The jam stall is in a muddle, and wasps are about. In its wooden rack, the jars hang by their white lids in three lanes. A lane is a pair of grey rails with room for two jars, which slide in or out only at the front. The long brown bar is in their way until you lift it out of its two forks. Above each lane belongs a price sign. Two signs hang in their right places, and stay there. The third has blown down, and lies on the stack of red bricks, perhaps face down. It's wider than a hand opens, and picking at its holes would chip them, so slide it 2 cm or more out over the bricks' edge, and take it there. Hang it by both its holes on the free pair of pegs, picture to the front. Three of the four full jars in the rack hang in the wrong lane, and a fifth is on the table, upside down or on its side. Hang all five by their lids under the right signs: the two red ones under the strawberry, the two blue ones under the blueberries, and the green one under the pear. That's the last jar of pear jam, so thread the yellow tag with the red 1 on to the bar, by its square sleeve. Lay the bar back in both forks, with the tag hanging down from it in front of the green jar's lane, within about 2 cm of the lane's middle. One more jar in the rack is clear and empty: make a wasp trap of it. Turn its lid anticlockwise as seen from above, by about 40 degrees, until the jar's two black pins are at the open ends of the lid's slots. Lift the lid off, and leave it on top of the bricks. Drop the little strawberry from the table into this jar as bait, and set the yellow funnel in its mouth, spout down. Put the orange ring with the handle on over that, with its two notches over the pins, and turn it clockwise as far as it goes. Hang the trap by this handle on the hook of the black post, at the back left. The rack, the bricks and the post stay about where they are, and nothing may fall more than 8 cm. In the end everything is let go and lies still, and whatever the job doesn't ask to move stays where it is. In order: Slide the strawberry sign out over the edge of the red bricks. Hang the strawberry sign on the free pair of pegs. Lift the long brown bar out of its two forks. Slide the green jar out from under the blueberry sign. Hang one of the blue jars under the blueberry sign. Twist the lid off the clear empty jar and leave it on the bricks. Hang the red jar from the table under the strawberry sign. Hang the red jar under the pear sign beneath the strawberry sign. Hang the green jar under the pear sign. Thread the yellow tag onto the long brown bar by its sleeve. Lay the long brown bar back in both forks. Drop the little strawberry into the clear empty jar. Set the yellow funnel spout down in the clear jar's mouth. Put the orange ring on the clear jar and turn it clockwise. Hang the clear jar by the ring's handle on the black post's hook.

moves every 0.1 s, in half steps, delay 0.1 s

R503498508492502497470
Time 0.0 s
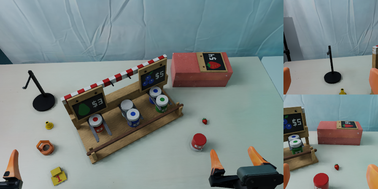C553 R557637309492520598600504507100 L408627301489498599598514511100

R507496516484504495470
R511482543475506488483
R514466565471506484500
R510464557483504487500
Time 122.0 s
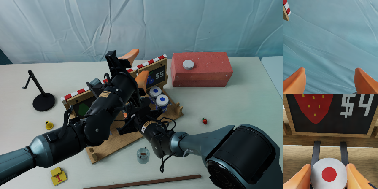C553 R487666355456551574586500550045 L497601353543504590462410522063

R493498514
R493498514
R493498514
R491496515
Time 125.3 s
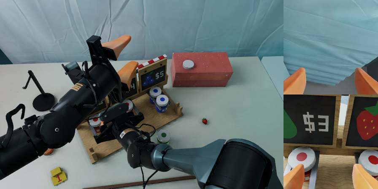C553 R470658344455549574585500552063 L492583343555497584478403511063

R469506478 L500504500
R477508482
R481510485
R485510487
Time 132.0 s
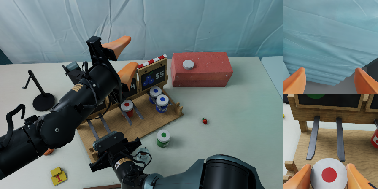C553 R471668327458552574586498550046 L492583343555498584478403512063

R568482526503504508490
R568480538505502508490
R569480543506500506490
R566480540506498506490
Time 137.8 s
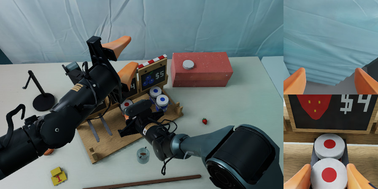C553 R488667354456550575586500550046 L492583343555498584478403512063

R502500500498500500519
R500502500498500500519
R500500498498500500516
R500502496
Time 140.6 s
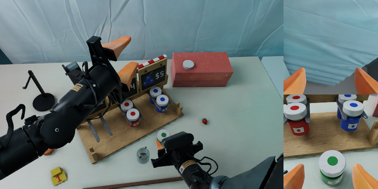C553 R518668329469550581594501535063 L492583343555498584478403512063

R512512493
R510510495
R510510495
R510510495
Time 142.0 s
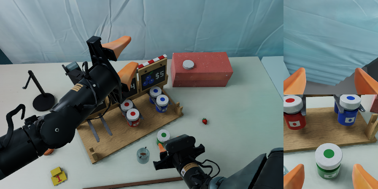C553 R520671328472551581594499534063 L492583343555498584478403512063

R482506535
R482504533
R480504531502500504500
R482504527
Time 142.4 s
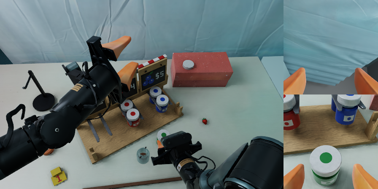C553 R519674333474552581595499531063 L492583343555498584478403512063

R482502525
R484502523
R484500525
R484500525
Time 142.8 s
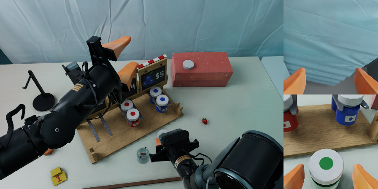C553 R518676335474552581595499531063 L492583343555498584478403512063

R487496519
R487494513
R489492511
R489492511
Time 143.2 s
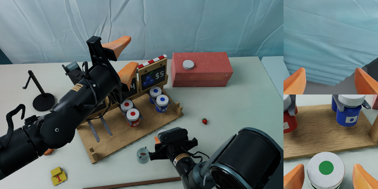C553 R517676337474552581595499531063 L492583343555498584478403512063

R489492509
R491492509
R494494508
R496496504
R496498502
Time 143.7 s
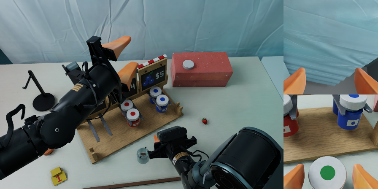C553 R517676338473551582595500531063 L492583343555498584478403512063

hold
hold
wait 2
R500500500500500500460
R500500500500500500460
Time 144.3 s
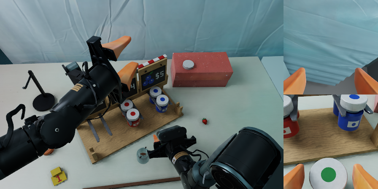C553 R516676338473551582595500531056 L492583343555498584478403512063

R500500500500500500460
R500500500500500500460
R500500500500500500460
R500500500500500500460
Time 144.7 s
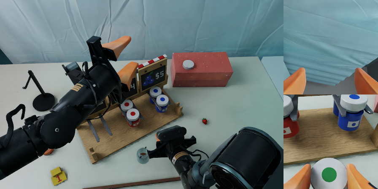C553 R516676338473551582595500532046 L492583343555498584478403512063

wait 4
R500478500
R500458500
R472440502504498496490
R443432508508496495490
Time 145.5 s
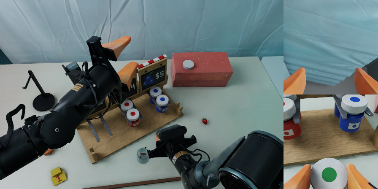C553 R516673338472552581595500532046 L492583343555498584478403512063

R422448503510492495490
R416468497508492497490
R418482491506492496490
R419494483504492496490
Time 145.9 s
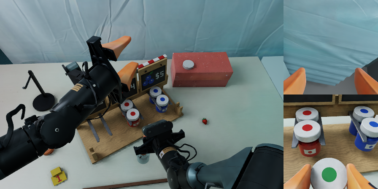C553 R501665338470548582593497536046 L492583343555498584478403512063

R421500477502490498490
R426500473500490498490
R424496469498490500490
R424496463498490500490
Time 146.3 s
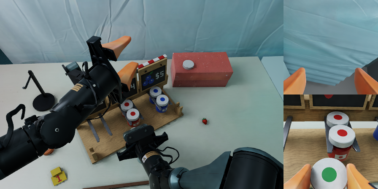C553 R490666334466548581591496541046 L492583343555498584478403512063

R428498461496490502490
R434500460496490502490
R442498464496490502490
R452498469496490502490
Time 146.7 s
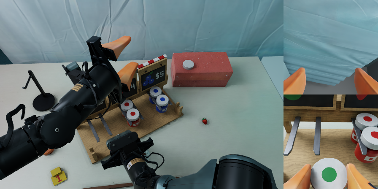C553 R478666328461549578589498546046 L492583343555498584478403512063

R460498473496492500490
R471498482498494500490
R476496496
R482496507
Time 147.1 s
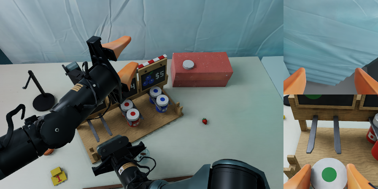C553 R472666324457550575587500549046 L492583343555498584478403512063

R481494511
R487496509
R491496513
R493496516
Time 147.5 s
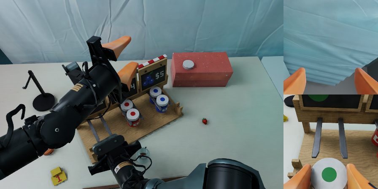C553 R469666325457550575587500550046 L492583343555498584478403512063

R491494517
R491494515
R493494512
R497494508
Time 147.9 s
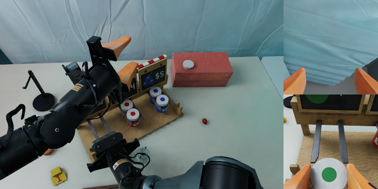C553 R468666327457550575587500549046 L492583343555498584478403512063

R498494506
R498494504
R498494504
R498494504
R498494502
R498494502
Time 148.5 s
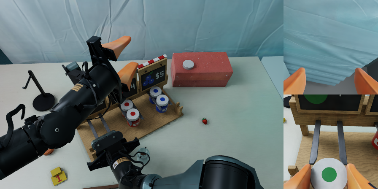C553 R468666327457551575587500549046 L492583343555498584478403512063

R498496500
R498496500
R498496500
hold
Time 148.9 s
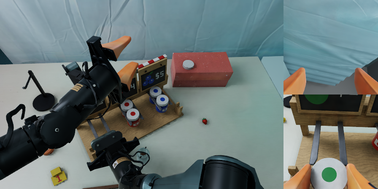C553 R468666327457551575587500550046 L492583343555498584478403512063

hold
R496498506500498500490
R493500510
R493500512
R493502512
R493506512
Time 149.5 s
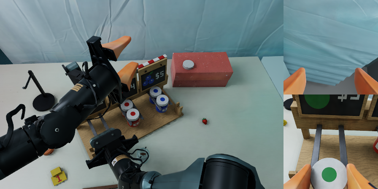C553 R466665329456550575586500551046 L492583343555498584478403512063

R493508512
R493508512
R493508514
R493506512
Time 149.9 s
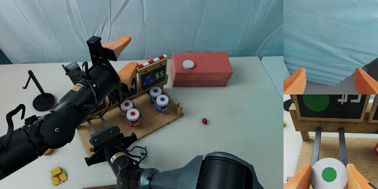C553 R466665331456550575586500551046 L492583343555498584478403512063

R491506513
R491504515
R491504513
R493504514
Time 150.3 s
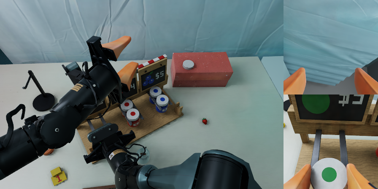C553 R464666333456551574586500551046 L492583343555498584478403512063

R493504516
R493504514
R493504516
R491504515
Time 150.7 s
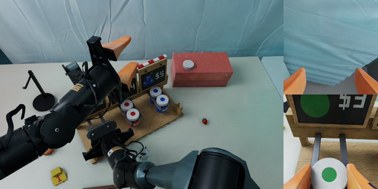C553 R463666335456551574586500551046 L492583343555498584478403512063

R493504514
R493504514
R493504516
R493504514
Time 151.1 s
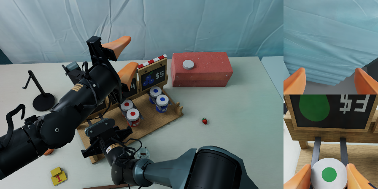C553 R462666337456551574586500551046 L492583343555498584478403512063

R493504514
R491504515
R493506514
R493506514
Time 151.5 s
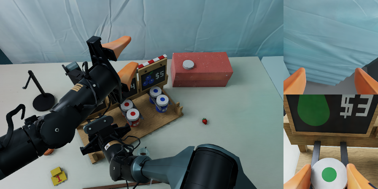C553 R460666339456550574586500551046 L492583343555498584478403512063

R493506514
R493506512
R498506506
R500506502
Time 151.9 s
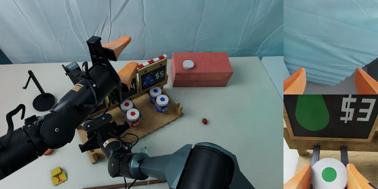C553 R459666341456550574586500551046 L492583343555498584478403512063

R500508502
R500508500
R500508500
R500506500
hold
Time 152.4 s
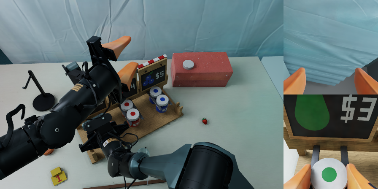C553 R459666341456551574586500551046 L492583343555498584478403512063

hold
hold
R502502500500500500519 L493518490496504506500
R502502500500500500519 L485536479489510509500
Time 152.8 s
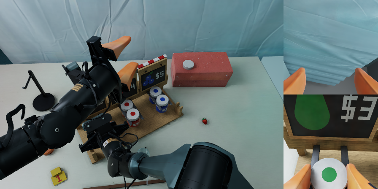C553 R459666341456551574586500551046 L492583343555498584478403512063

R509496487500500500516 L468550466483514513500
R518492475 L457554459479514515500
R524490463 L449556453477514517500
R520494469 L464538466485510513500
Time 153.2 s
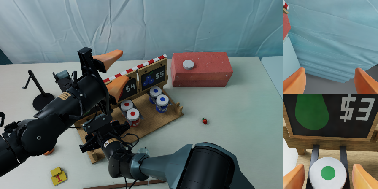C553 R460665340456550575586499551062 L486590337560509580486403522063

R522494467 L464538464485508513500
R524492463 L459540457485508515500
R531490460 L449546449483510517500
R526494468 L463534460487508513500
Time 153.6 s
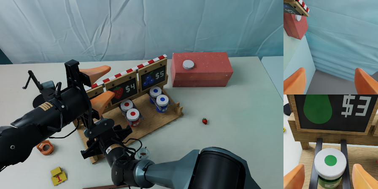C553 R462664335456550575585498552062 L479597331562521576495405530063

R517498479 L464540464489506515500
R513502489 L460550463487504519500
R510502493 L453560457482502523500
R510504493 L466548468487502517500
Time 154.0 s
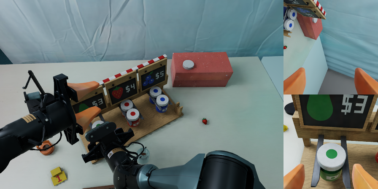C553 R463663332455550575585499552062 L472603324562531572505407536063

R512504495 L464552474487498519500
R508502495 L459560477486498523500
R504502496 L454572475482496527500
L451578477482496531500
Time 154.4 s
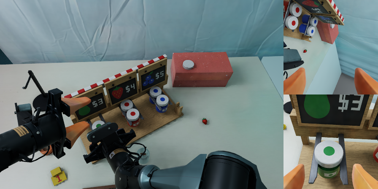C553 R465663332456550575586499551062 L465612319557544569516411543063

L451580479482496531500
L453576483482494531500
L455576483482496531500
L455578485482496531500
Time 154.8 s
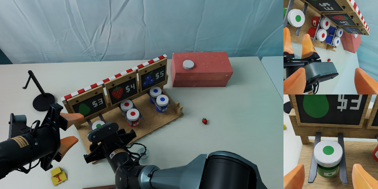C553 R465663332456550575586499551062 L457624316547560565530420552063

L461572485484496529500
L461576485484498531500
L461582485482498533500
L467574486482500531500
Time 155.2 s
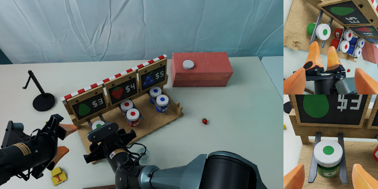C553 R465663332456550575586499551062 L450635313535571561541430558063

L467578484482504533500
L467580482480506535500
L473570482482506531500
L471572480482508533500
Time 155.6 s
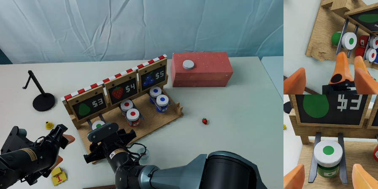C553 R465663332456550575586499551062 L445647311522581554554444562063

L467578478480508537500
L473564480484506529500
L471566476482510531500
L470572474482514535500
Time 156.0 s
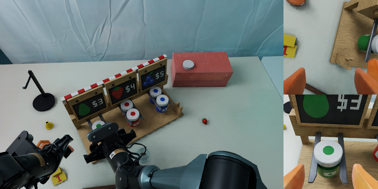C553 R465663332456550575586499551062 L440657308510588546565460564063

L475558478484510529500
L475554476484512529500
L475550476484512527500
L474552474484512527500
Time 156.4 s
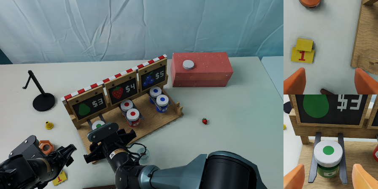C553 R465663332456550575586499551062 L437666305499592539575475561063

L481536481489508519500
L485530483491508517500
L487528485491508515500
L485530483489508515500
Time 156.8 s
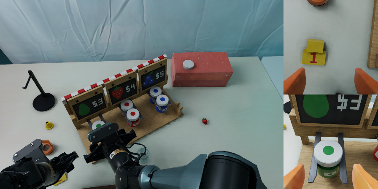C553 R465663332456550575586499551062 L434672303492594534581487557063

L485526483491506513500
L487524485491506513500
L489520487493504512500
L489520487493504512500
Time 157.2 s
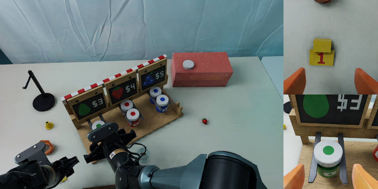C553 R465663332456550575586499551062 L433674301488594531584493554063

L487520487493504512500
L487518487493504510500
L491514489494502508500
L495510492496502506500
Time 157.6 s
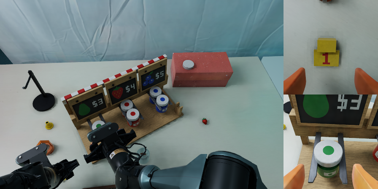C553 R465663332456550575586499551062 L432676300485594530585497553063

L496508494
L496506494
L496506496
L494508496
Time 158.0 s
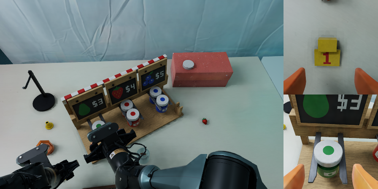C553 R465663332456550575586499551062 L432677300485594529585498552063

L494506496
L496504496
hold
hold
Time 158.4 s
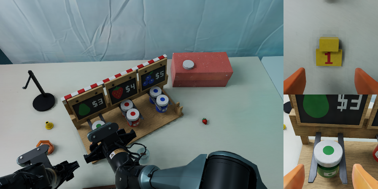C553 R465663332456550575586499551062 L431677299484594528586499552063

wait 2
L496518506
L493534510
L497532512
L501528516
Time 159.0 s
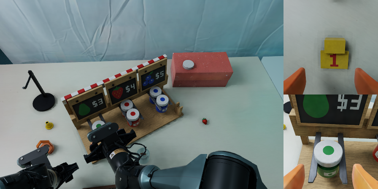C553 R465663332456550575586499551062 L429681299481594527585503552063

L503526514
L501526512
L501522512
L501518512
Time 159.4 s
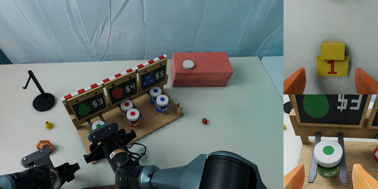C553 R465663332456550575586499551062 L429685301481594527586502551063

L501516510
L501516508
L503516508
L503512508
